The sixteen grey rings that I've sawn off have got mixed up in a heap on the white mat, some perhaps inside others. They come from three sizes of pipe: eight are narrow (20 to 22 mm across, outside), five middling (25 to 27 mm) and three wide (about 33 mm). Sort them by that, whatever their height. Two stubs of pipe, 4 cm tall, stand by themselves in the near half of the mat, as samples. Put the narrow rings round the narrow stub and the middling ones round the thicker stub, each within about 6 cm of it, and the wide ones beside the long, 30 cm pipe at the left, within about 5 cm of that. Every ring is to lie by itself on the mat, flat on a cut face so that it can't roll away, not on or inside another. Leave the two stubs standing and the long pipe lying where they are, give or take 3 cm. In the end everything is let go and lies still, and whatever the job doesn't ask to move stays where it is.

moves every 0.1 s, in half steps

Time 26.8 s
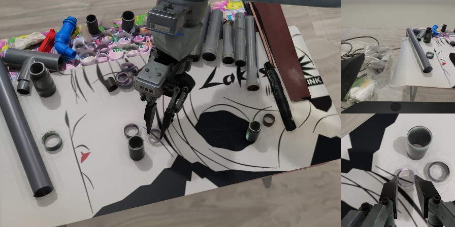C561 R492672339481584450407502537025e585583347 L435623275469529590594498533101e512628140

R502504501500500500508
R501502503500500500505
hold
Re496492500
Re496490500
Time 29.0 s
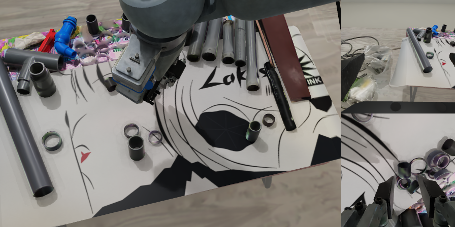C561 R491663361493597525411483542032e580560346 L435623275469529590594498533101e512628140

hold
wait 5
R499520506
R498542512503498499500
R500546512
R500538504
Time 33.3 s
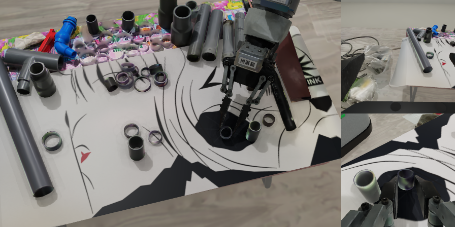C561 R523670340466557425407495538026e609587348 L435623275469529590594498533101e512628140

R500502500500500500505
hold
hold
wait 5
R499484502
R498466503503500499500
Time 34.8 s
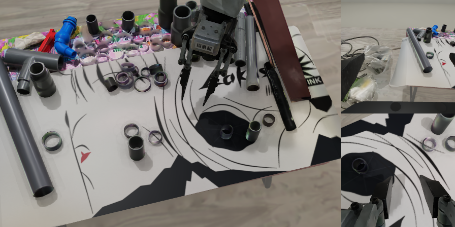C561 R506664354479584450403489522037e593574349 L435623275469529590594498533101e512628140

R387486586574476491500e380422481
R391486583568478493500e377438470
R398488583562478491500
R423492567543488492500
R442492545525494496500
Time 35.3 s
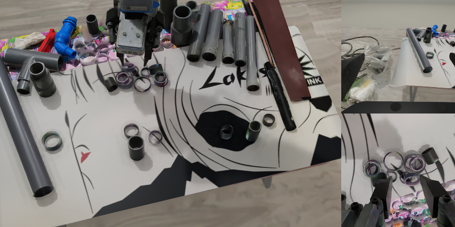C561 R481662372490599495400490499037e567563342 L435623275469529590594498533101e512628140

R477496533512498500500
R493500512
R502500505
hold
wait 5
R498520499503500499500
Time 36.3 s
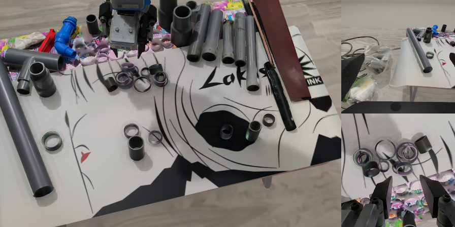C561 R479662376490599499401490498037e563564340 L435623275469529590594498533101e512628140

R498542499504498497500
R499546493
R498538495
R497520501
R498512499
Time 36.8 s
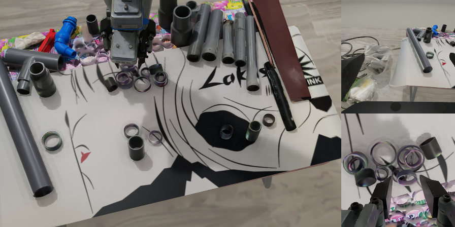C561 R479671375491600500400491497037e561568339 L435623275469529590594498533101e512628140

R498504499502500501484e505512503
R500502500500500500484e505510503
R498502492497500501489
R497502496
R497500496
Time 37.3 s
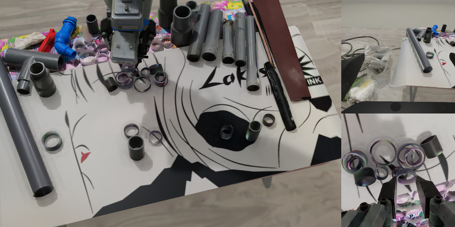C561 R479671376491600500400491497025e562569339 L435623275469529590594498533101e512628140

hold
R499486497500500500506
R499470497
R498454503
R499448506
R498468503
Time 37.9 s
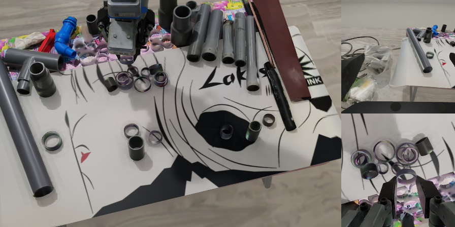C561 R479663375491600500400491497025e563565340 L435623275469529590594498533101e512628140

R499488502
hold
R503498504
R503498504
R503498504
hold
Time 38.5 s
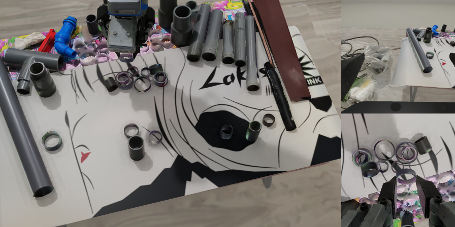C561 R479662375491600500400491497025e563564340 L435623275469529590594498533101e512628140

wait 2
R495502468504486500500
R490504432511474501500
R484510383521448500500
R483514355528428500500
R485522344526428499500e503494502
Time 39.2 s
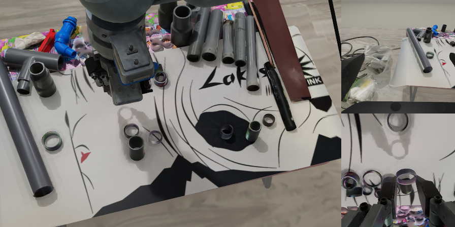C561 R474664355487598515409494458025e566557341 L435623275469529590594498533101e512628140

R490528354524436498500e494518499
R493538390512462500500
R495542431503484499500
R501532478
R502522492e504536505
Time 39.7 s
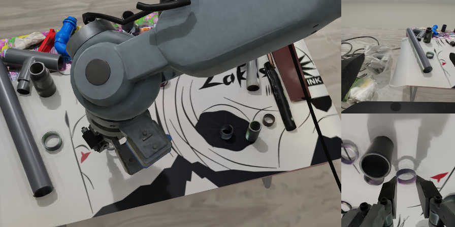C561 R473671337484597520422500438025e564562340 L435623275469529590594498533101e512628140

R500510500500500500514e508530507
R498506495497500501508
R498502499500500500505
hold
hold
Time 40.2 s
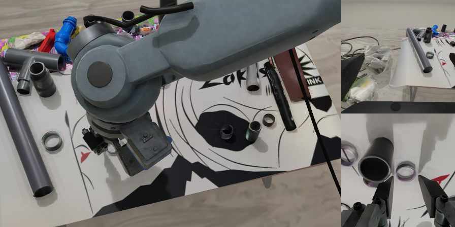C561 R473672337484597520422499438034e565565341 L435623275469529590594498533101e512628140

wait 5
R504480514492512502500
R509458526482524504500
R509458553471546507512
R508472564461560508512e548536520
R512488569457566508509e549550519
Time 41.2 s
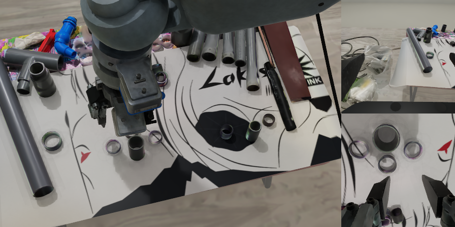C561 R476666345484599501406485471044e573568344 L435623275469529590594498533101e512628140

R512494560454568508500
R511496557454568508500
R512496560454568508500
R514498561455566507500
R515500559457566508500
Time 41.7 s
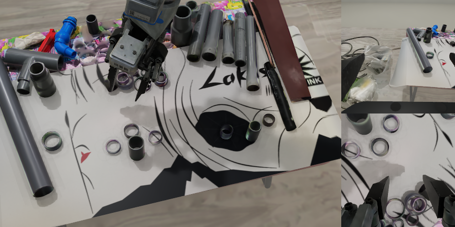C561 R478664357469591473410480538045e583579347 L435623275469529590594498533101e512628140

R514500561457568508500
R517500563455568507500
R516498562462556506500
R517500560469546506500
R508500534482526504500
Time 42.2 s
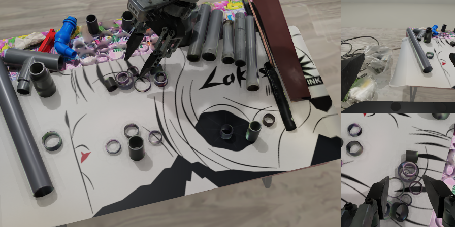C561 R481664370449579465440497580045e591587347 L435623275469529590594498533101e512628140

R506502515495508502500
R498496499
R497496498
R498496499
R498496499
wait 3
R484516491513500485500
R470532481525500468500
R463528468516496479500
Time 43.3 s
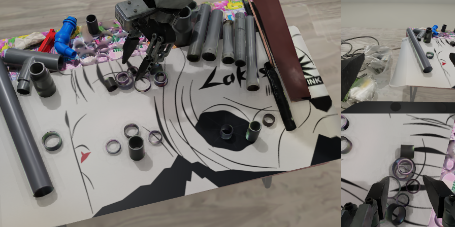C561 R478668368458586473442497581045e586585346 L435623275469529590594498533101e512628140

R477528480505498496500
R501528503
R502520501
R497508501501500498484
R501506503501500498484
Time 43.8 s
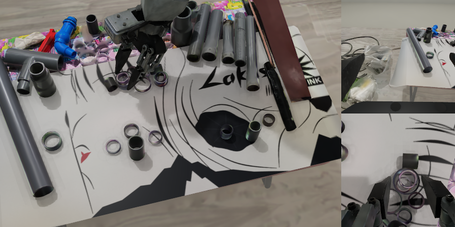C561 R476671367459587474442497581037e583586345 L435623275469529590594498533101e512628140

R503504502500500500488
R503504502
R503504502
R502504501
R502488501501500498506
R502472501
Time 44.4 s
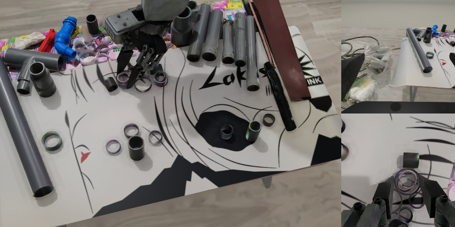C561 R476670367459588474442497581034e583586345 L435623275469529590594498533101e512628140

R501456503
R499448502
R497464501
R496484500
hold
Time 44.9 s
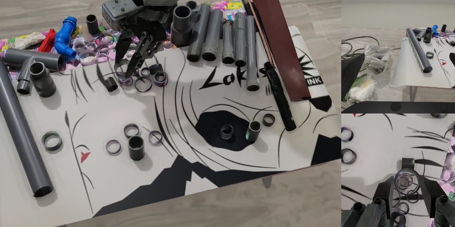C561 R476663367459588474442497581034e584582346 L435623275469529590594498533101e512628140

hold
R483500472497498501500
R469500446496496503500
R447502406495488504500
R434502385493484505500
R427502374492482507500
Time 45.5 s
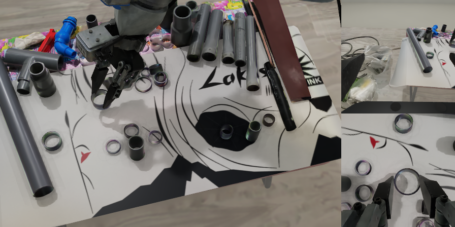C561 R465664348459585467436499577034e579585344 L435623275469529590594498533101e512628140

R429502377492482507500
R439510388494486506500
R441518398495490504500
R465528432496494503500
R480532466
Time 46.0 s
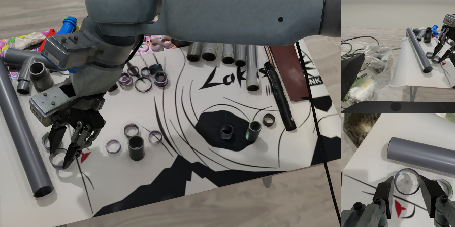C561 R452668325459582460429499570034e569590339 L435623275469529590594498533101e512628140

R496526495
R497516498
R499506502500500500514
R499504502500500500508
R499502502500500500505
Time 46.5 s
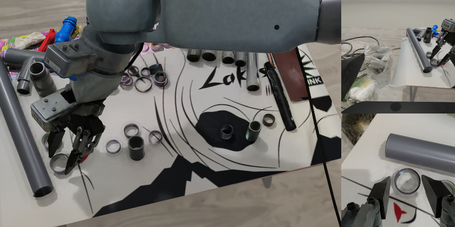C561 R451670324459582460429499570042e568591339 L435623275469529590594498533101e512628140

hold
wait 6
R511482518
R523464536501502498500
R545462583503508495490
R561472608504512493490
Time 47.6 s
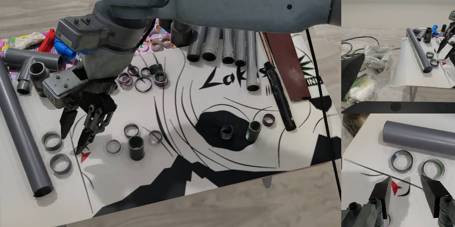C561 R458665334461583461431501572037e572588341 L435623275469529590594498533101e512628140

R572484625505516491493
R573490626506516490500
R569490622506514490500
R569490622505514491500
R553492597503512495500
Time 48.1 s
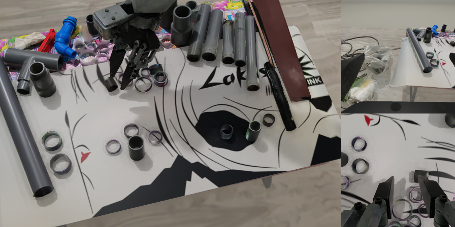C561 R476663363464588468440504580033e580582345 L435623275469529590594498533101e512628140

R540494571504508497500
R518496533
R506496515
R501496503
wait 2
R491516495500500500505
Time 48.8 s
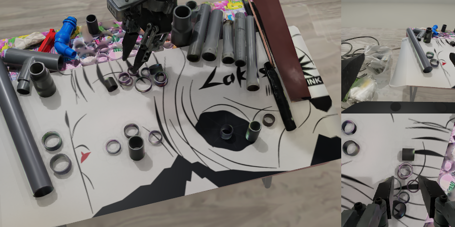C561 R479663370464588471441503581033e580582346 L435623275469529590594498533101e512628140

R485536489498502499505
R485542487
R490534490
R493518496
R497512498
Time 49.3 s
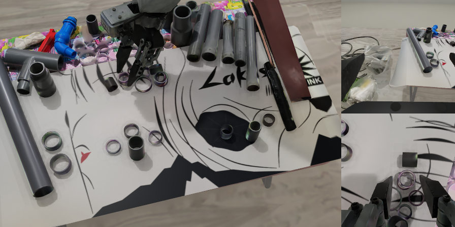C561 R476670367464588470442504581037e577585344 L435623275469529590594498533101e512628140

R497506501502500501481
R500504500502500501481
R501502498500500500486
hold
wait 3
R500486500
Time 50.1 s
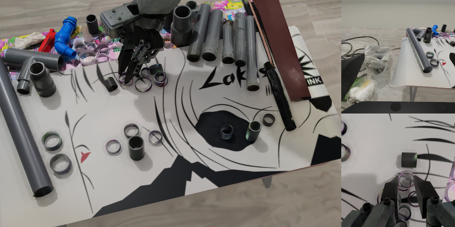C561 R476670367464588470442503581021e577585344 L435623275469529590594498533101e512628140

R500472500
R499454502
R497444501
R496462500
R496484500
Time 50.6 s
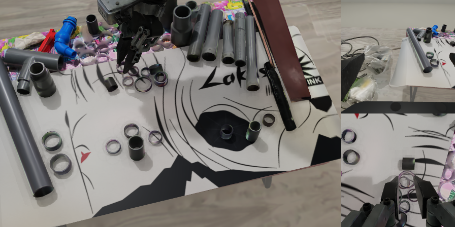C561 R476662367464589471442503582021e580581346 L435623275469529590594498533101e512628140

hold
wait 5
R530500487500494500495
R563502474502490501507
R602508461503484502500
R625512442503476504500
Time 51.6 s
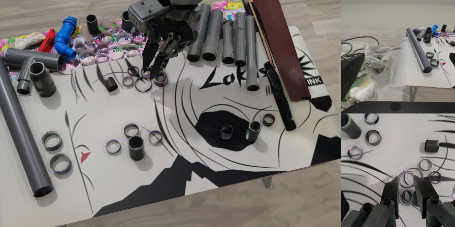C561 R491662363465588469436501577021e596581348 L435623275469529590594498533101e512628140

R633514435503470504500
R632514432505470503500
R625518437503474502500
R619524441503478502500
R579534457502486501500
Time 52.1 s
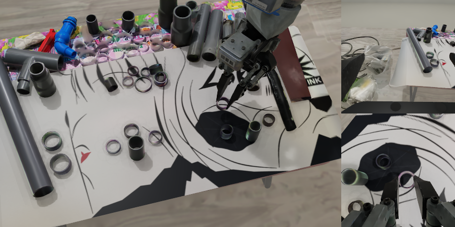C561 R523667350469589465421496561021e626579347 L435623275469529590594498533101e512628140

R544540472500494500500
R517530487
R509520496
R501508498500500500514
R501504498498500499508
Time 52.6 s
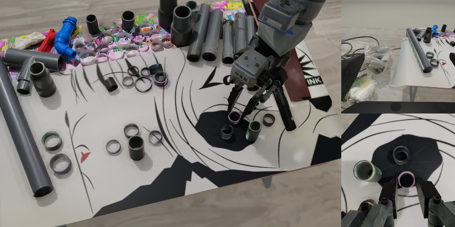C561 R527671347470588465420497560027e630581345 L435623275469529590594498533101e512628140

hold
hold
hold
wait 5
R481480505509492500500
R464456512517484503500
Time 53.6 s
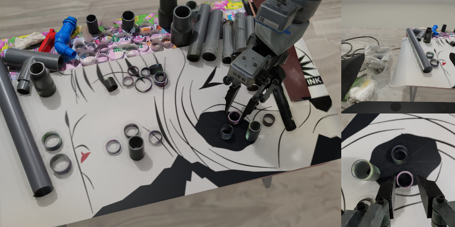C561 R525670348472590467418495557029e626580346 L435623275469529590594498533101e512628140

R420456519536466505500
R394472530554450505500
R386482518559442506500
R400488522560442504500
R405494518558442503500
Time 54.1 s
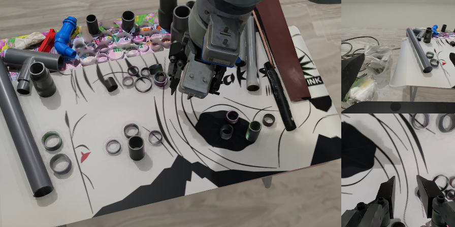C561 R500665357475597502403475506029e605573350 L435623275469529590594498533101e512628140

R406494516557444505500
R402494518557444505500e427496495
R397496520558444503500e424502492
R412500513540460502500
R439502511527476501500
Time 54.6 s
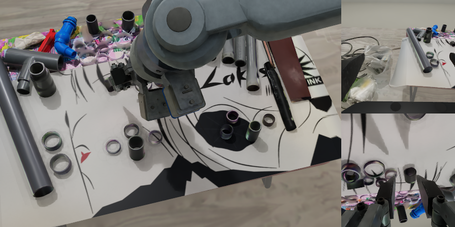C561 R476664362464588532414482453029e588571348 L435623275469529590594498533101e512628140

R471498516513490501500
R493498505
R499496506
R498496503
hold
